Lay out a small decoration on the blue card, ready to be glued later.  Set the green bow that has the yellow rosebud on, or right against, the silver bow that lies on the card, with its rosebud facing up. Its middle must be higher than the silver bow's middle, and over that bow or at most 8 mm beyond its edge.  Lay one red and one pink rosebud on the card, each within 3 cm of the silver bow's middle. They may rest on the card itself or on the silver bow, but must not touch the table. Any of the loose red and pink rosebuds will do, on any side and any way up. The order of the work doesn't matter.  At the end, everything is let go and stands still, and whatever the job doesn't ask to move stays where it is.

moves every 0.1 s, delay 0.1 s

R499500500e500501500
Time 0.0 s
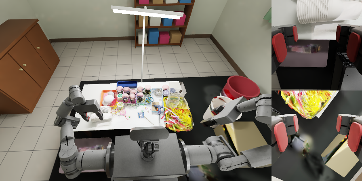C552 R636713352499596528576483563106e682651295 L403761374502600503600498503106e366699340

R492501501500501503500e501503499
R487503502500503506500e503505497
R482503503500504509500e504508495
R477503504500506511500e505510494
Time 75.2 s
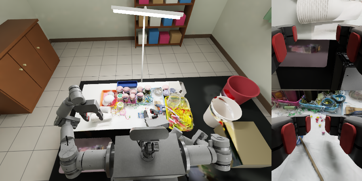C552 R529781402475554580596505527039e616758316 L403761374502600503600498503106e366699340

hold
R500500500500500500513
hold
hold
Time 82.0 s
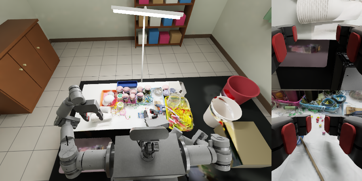C552 R529781402475554580596505527030e616758316 L403761374502600503600498503106e366699340

R500500500500500500510
R500500500500500500507
hold
hold
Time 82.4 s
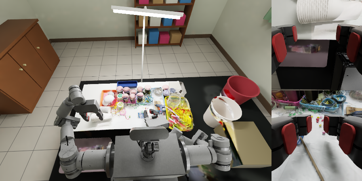C552 R529781402475554580596505527029e616758316 L403761374502600503600498503106e366699340

R500500500500500500511
hold
hold
R500500500500500500505
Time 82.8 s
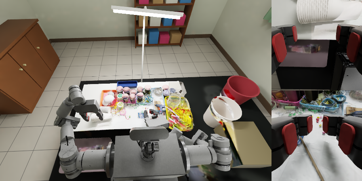C552 R529781402475554580596505527032e616758316 L403761374502600503600498503106e366699340

R500500500500500500511
hold
hold
R500500500500500500509
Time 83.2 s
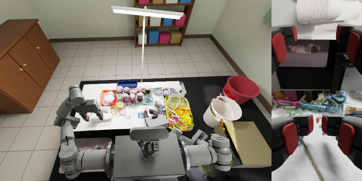C552 R529781402475554580596505527038e616758316 L403761374502600503600498503106e366699340

R500500500500500500509
hold
hold
R500500500500500500510
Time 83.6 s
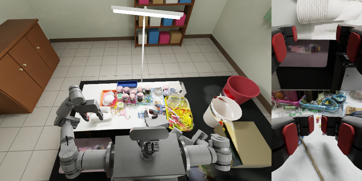C552 R529781402475554580596505527046e616758316 L403761374502600503600498503106e366699340

hold
hold
R500500500500500500505
R500500500500500500512
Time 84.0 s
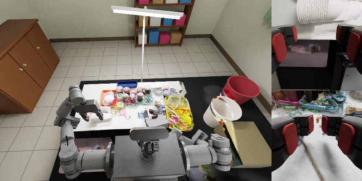C552 R529781402475554580596505527047e616758316 L403761374502600503600498503106e366699340

hold
hold
R499500500500500500508
R500500500500500500509
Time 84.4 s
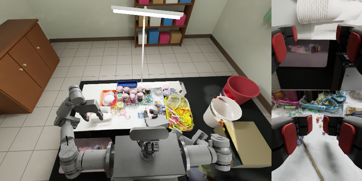C552 R529781402475554580596505527048e616758316 L403761374502600503600498503106e366699340

hold
hold
R499500500500500500509
R500500500500500500505
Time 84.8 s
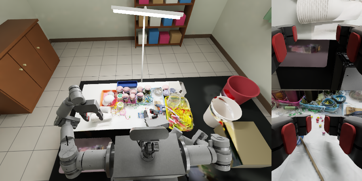C552 R529781402475554581596505527048e616758316 L403761374502600503600498503106e366699340

hold
hold
R500500500500500500511
hold
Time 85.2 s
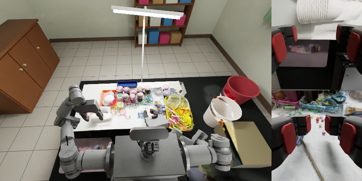C552 R529781402475554581596505527047e616758316 L403761374502600503600498503106e366699340

hold
R500500500500500500506
R500500500500500500509
hold
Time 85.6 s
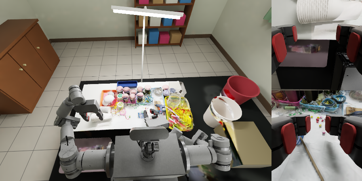C552 R529781402475554580596505527046e616758316 L403761374502600503600498503106e366699340

R500502506
R500503511500500500509
R500503512500500500509
R500501507
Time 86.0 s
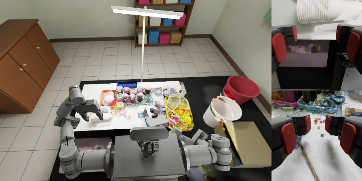C552 R529782406475554581596505526044e617758316 L403761374502600503600498503106e366699340

R500503505506501500500e505506483
R501505507511501500510e511511470
R502503505509500499506
R503504499507501499500
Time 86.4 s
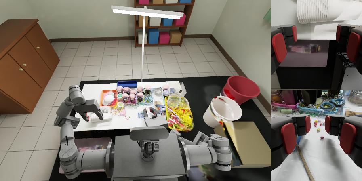C552 R530784408476545586596502526039e620761308 L403761374502600503600498503106e366699340

R503503496508501500500e506508465
R503502496509500500512e507508459
R503503495507500500500
R502503495503500500500
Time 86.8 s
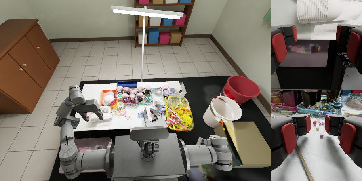C552 R531785406476535591597500525036e623763297 L403761374502600503600498503106e366699340

R502501496501500500505e497503476
R501501496500500500511e495503472
R502502495
R501501496
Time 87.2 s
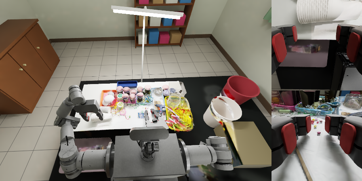C552 R532786405476535591597500525032e624764289 L403761374502600503600498503106e366699340

R501501497500500500509e496501482
R501501498500500500509e495501478
R502502497
R501501498
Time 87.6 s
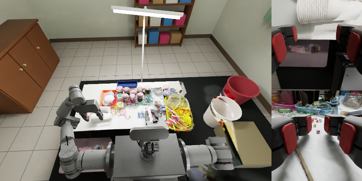C552 R532786404476534591597500525029e623764284 L403761374502600503600498503106e366699340

R500501498500500500509
R501500498500500500506e496500486
R501500498e496499484
R501501497
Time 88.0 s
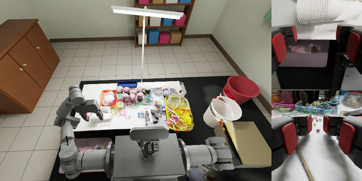C552 R533786403477534591597500525030e623764281 L403761374502600503600498503106e366699340

R501501497500500500512
R501501498
R501501498
R500501498500500500506e497499489
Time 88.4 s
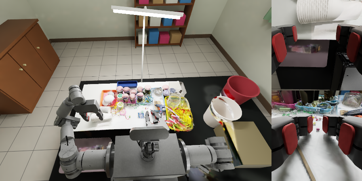C552 R533786402477534591597500525033e623764278 L403761374502600503600498503106e366699340

R500500498500500500510e496499488
hold
hold
R500500500500500500509
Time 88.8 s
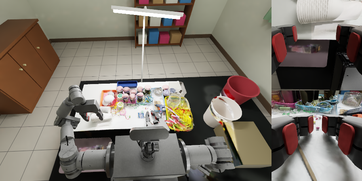C552 R533787402477534591597500525037e623763276 L403761374502600503600498503106e366699340

R500500500500500500509
hold
hold
R500500500500500500509
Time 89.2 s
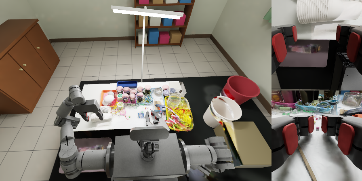C552 R533787402476534591597500525043e623763276 L403761374502600503600498503106e366699340

R500500500500500500506
hold
hold
R500500500500500500511
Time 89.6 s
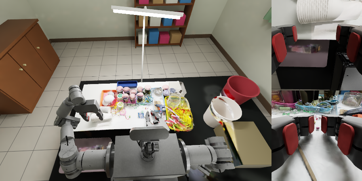C552 R533787402476534591597500525047e623763276 L403761374502600503600498503106e366699340

hold
hold
R500500500500500500506
R500500500500500500509
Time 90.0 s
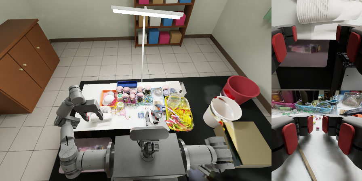C552 R533787402476534591597500525048e623763276 L403761374502600503600498503106e366699340

hold
hold
R500500500500500500509
R500500500500500500509
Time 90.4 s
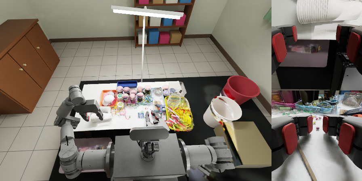C552 R533787402476534591597500525048e623763276 L403761374502600503600498503106e366699340

hold
hold
R500500500500500500509
R500500500500500500505
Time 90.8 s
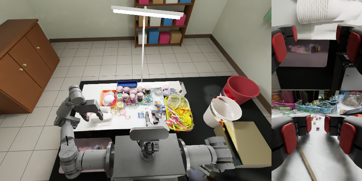C552 R533787402476534591597500525047e623763276 L403761374502600503600498503106e366699340

hold
R500500500500500500505
R500500500500500500512
hold
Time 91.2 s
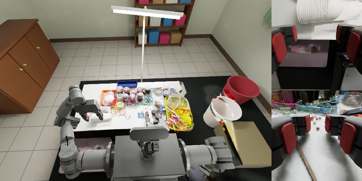C552 R533787402476534591597500525046e623763276 L403761374502600503600498503106e366699340

hold
R500501500500500500507
R500500500500500500510
hold
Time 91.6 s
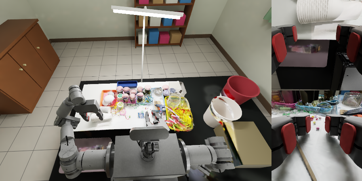C552 R533787402476534591597500525046e623763276 L403761374502600503600498503106e366699340

hold
R500501500500500500509
R500500500500500500508
hold
